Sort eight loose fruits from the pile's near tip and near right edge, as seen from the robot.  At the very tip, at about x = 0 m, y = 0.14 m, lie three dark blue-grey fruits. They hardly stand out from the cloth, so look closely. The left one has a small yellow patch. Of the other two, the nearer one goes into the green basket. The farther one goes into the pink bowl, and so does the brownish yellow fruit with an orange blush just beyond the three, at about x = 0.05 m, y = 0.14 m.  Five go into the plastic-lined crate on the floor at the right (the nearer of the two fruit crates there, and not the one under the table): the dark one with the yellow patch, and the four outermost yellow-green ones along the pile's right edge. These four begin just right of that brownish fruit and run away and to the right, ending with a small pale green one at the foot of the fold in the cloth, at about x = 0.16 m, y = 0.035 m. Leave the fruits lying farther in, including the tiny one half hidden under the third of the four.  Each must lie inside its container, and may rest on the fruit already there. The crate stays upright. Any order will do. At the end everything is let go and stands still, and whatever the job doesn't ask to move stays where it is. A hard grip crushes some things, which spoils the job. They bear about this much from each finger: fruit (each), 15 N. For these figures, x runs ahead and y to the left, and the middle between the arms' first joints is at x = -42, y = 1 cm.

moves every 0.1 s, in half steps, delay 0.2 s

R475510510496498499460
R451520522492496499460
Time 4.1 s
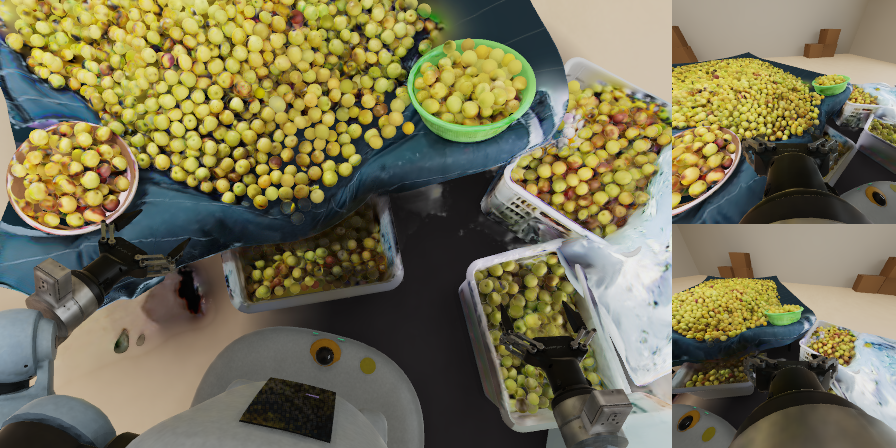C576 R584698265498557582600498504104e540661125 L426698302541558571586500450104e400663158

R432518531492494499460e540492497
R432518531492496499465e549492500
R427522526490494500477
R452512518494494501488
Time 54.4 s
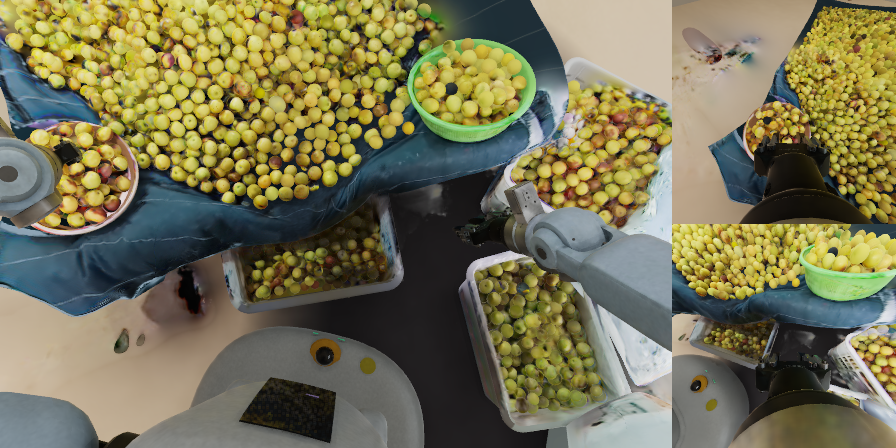C576 R564732309473591531587510548040e616597230 L376694330467584542582503558040e347602231

R491492508
R504500499
hold
hold
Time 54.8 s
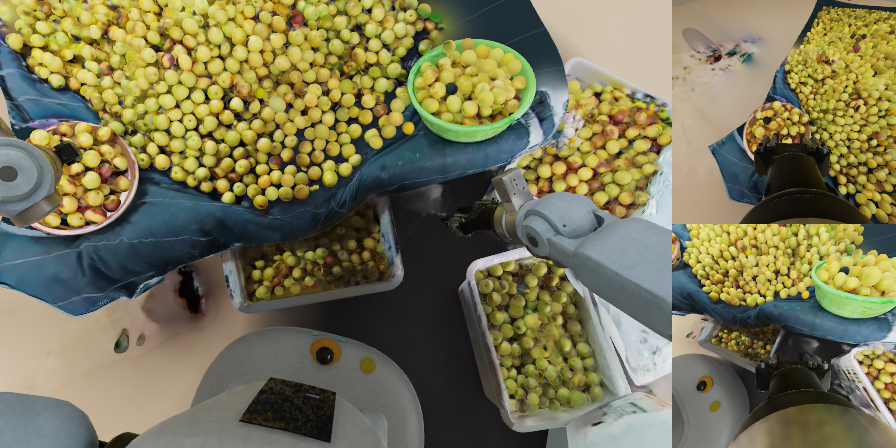C576 R560729310472591530585510551040e614596234 L376694330467584542582503558040e347602231

R500502510502498500500e497502507
R490504536506490501500e486504529
R475508569511478502500e471508557
R459510596515468504500e454514580
R438512605517458505500e440524593
R417514601517450505500e429532597
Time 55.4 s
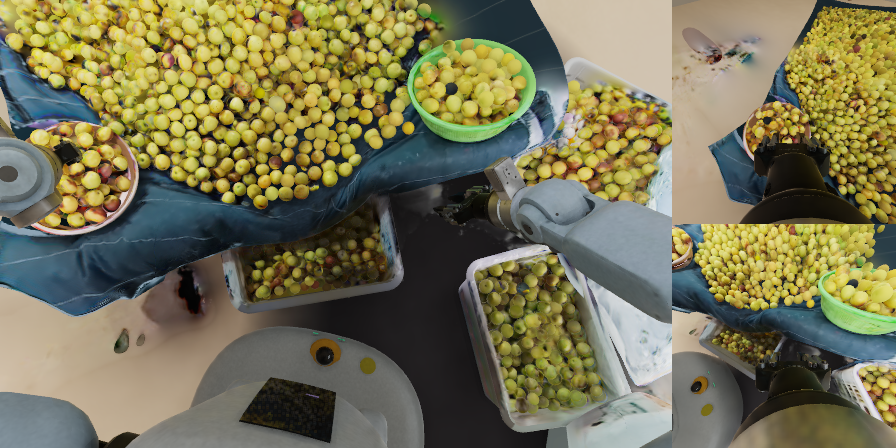C576 R555730319466589531578509562040e610597241 L376694330467584542582503558040e347602231

R401516587515446504500e419540597
R392516569513442504500e413544587
R394516548511444504500e415546573
R410516529506452501500e422542557
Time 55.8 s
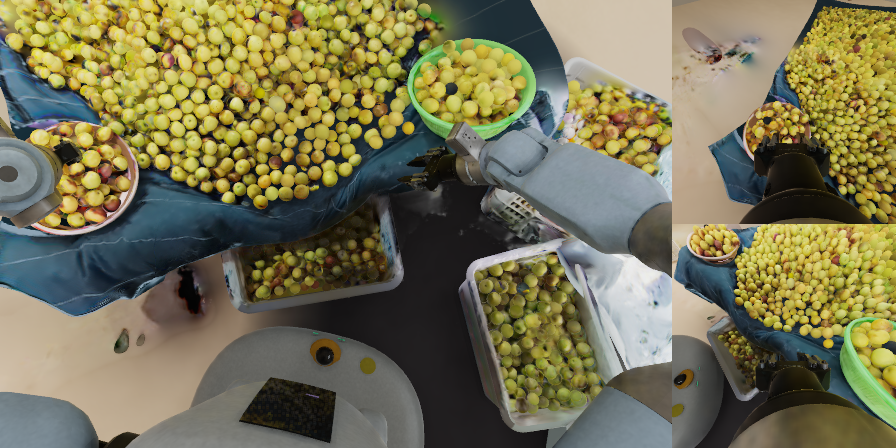C576 R534733337450583523547504588040e595604260 L376694330467584542582503558040e347602231

R430512516504464501500e438534541
R460506513504478501500e463520522
R493506507502494498500e487510508
R503502506
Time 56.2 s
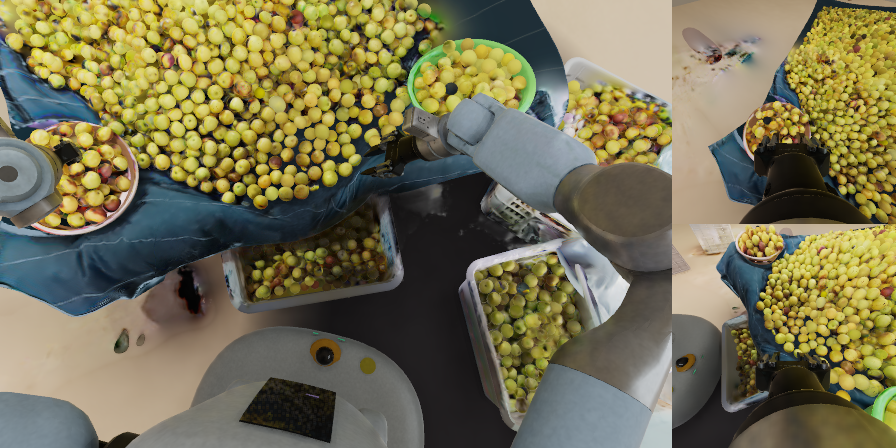C576 R515735340443581508516501599040e580611272 L376694330467584542582503558040e347602231

hold
hold
hold
R487522504
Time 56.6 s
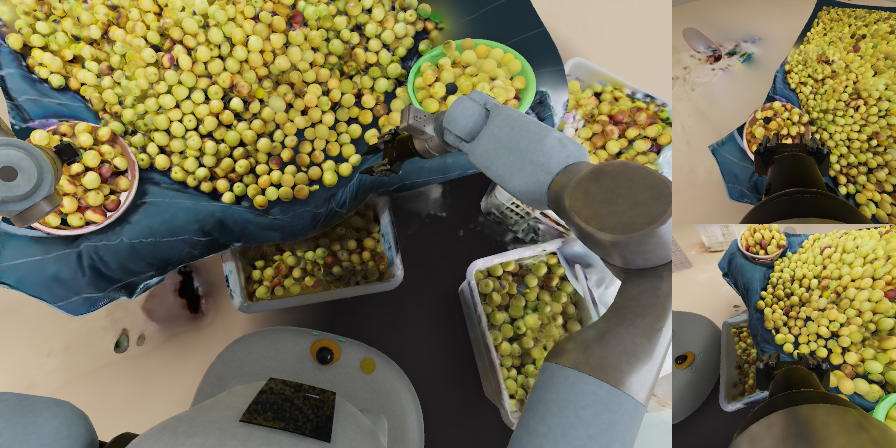C576 R514736341443582508514500599040e579613273 L376694330467584542582503558040e347602231

R475538506
R470542503
R479532506
R485524507
R485520505e496532499
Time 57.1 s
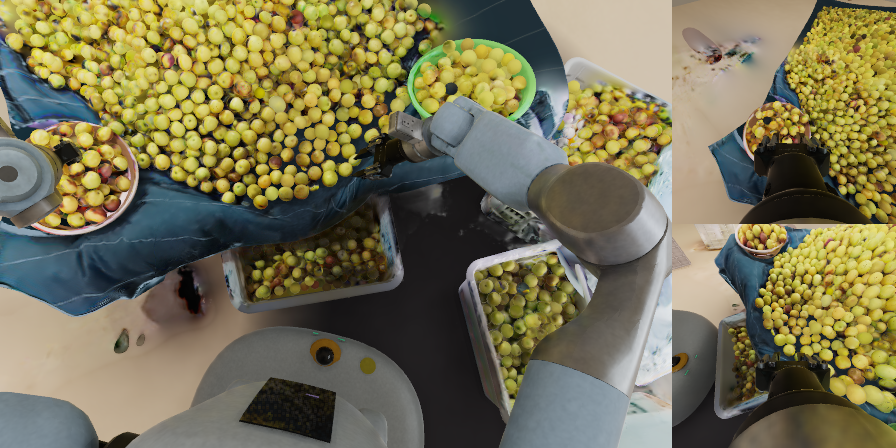C576 R510743342443582508514500599040e575618274 L376694330467584542582503558040e347602231

R487516504e499530496
R490512504
R494510503
R492510501
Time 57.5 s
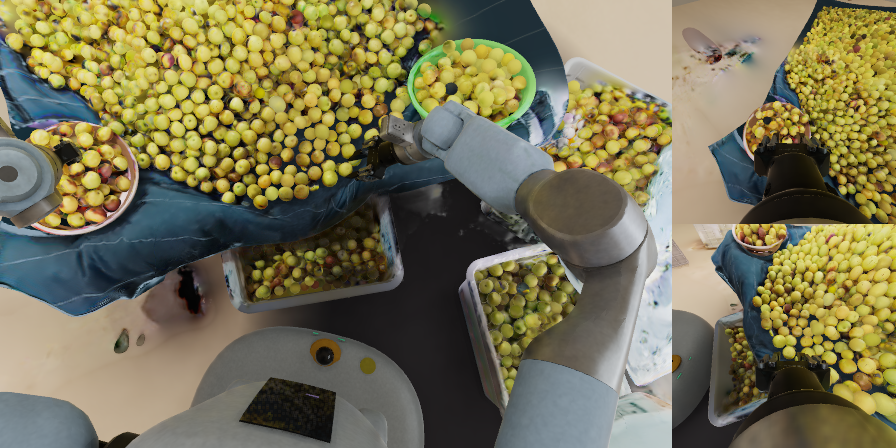C576 R507746342443582508514500599040e574622274 L376694330467584542582503558040e347602231

R492512501
R492512503
R494508503e503520495
R498504500e507516493
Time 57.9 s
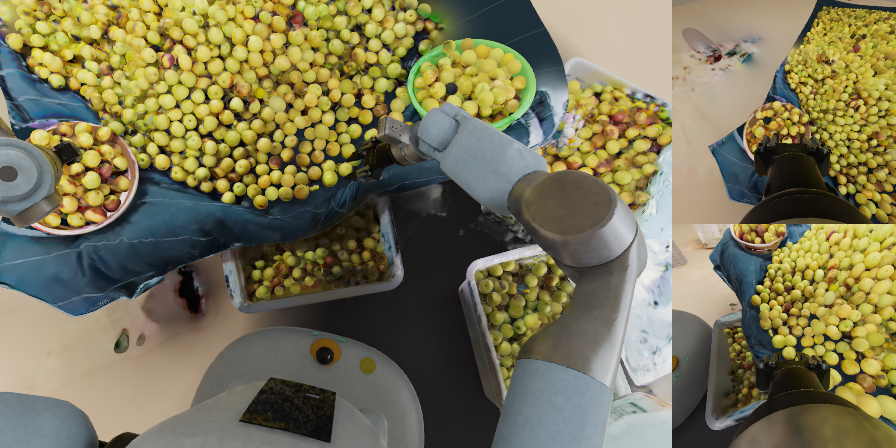C576 R506748343443582508515500599040e573625274 L376694330467584542582503558040e347602231

hold
hold
hold
hold
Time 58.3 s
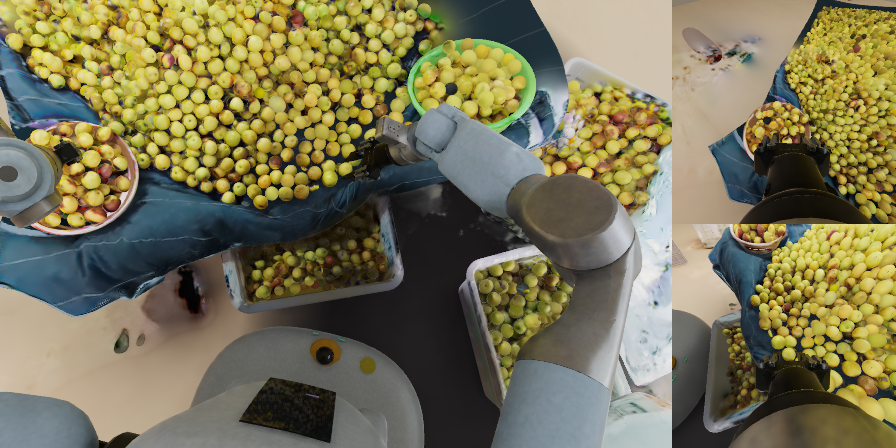C576 R505749343443582508514500599040e573627274 L376694330467584542582503558040e347602231

R502500500500498500495
R500500500500498500495
R500502500500500500492
R498502498500500502492
R498500498500500502492
R500500500500500500492
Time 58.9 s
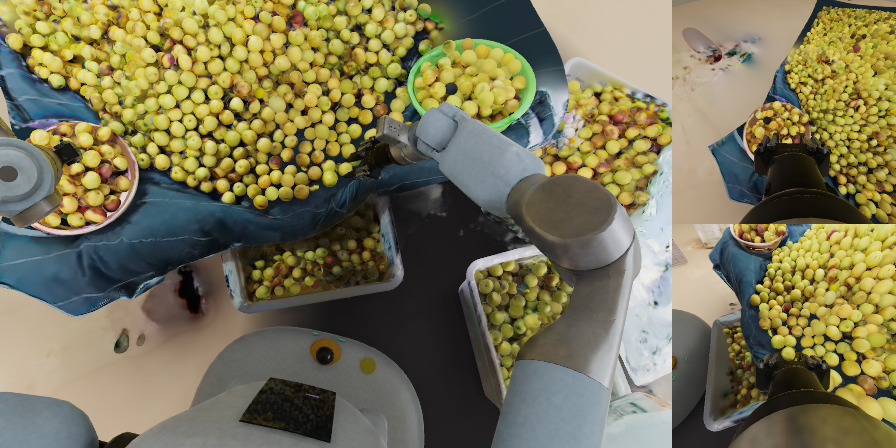C576 R505749343443582508514500599033e573627274 L376694330467584542582503558040e347602231

R500500500500500500495
R500500500500500500495
R504478489500500500506
R509458480
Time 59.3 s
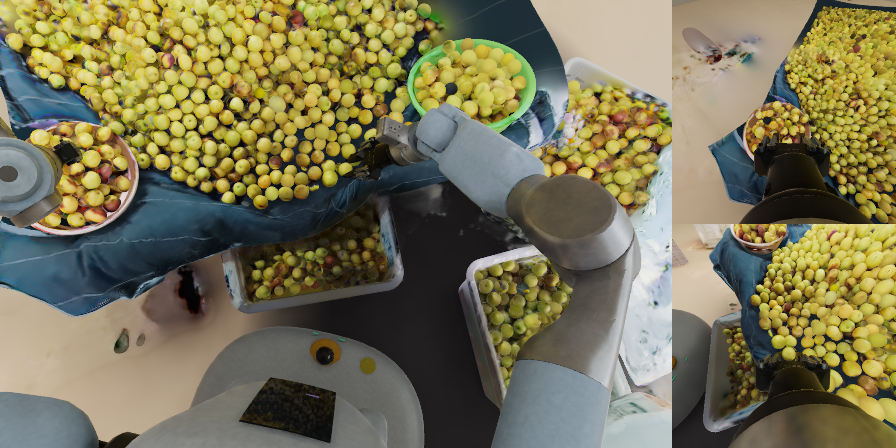C576 R505749343443582508514500599031e574626274 L376694330467584542582503558040e347602231

R503444455
R491442431
R479444410498498500500
R476442405
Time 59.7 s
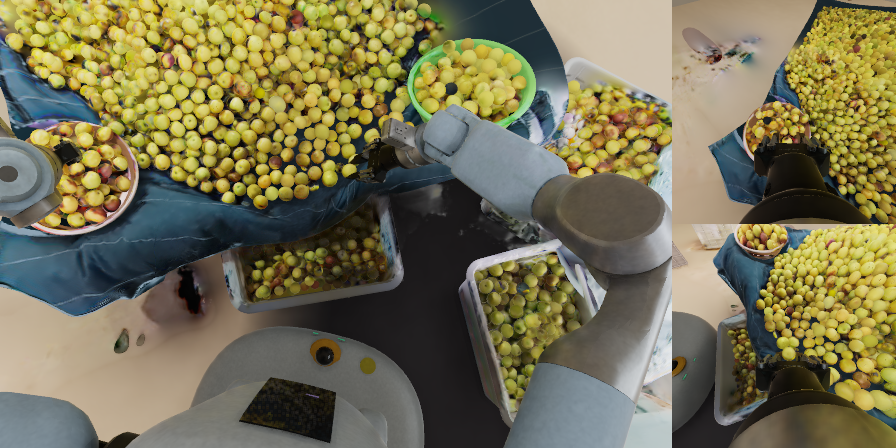C576 R507741338443582509516499599031e581618271 L376694330467584542582503558040e347602231

R476442403498500502500
R476442405
R478452418
R481460436
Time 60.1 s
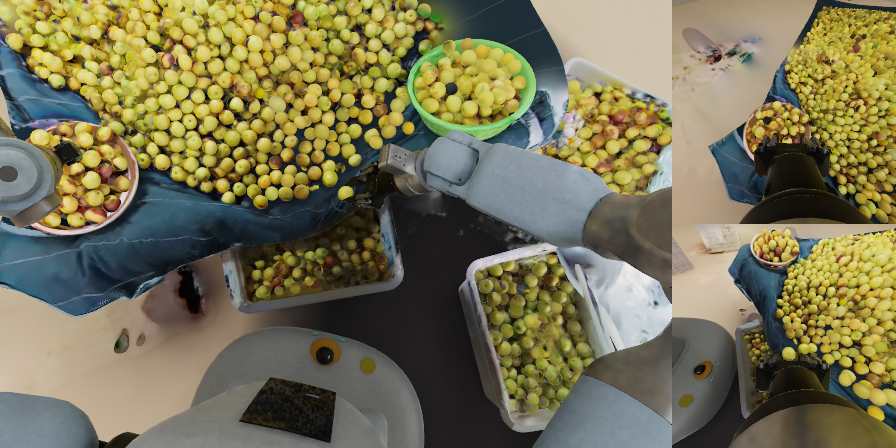C576 R504730320444582510517500599031e591606264 L376694330467584542582503558040e347602231

R490480465
R496492487
hold
hold
